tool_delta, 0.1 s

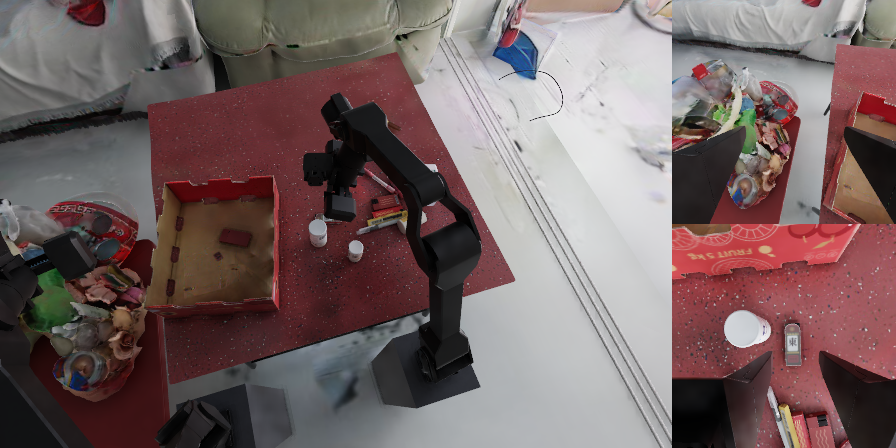R -17 697 404, -32 95 -6, 0 7 100, 40. L -471 516 189, -43 65 62, 86 8 51, 86. Camera 802, -1 90 44, 100 1 0

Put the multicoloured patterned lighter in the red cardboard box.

R477505531503501498501 L500500500
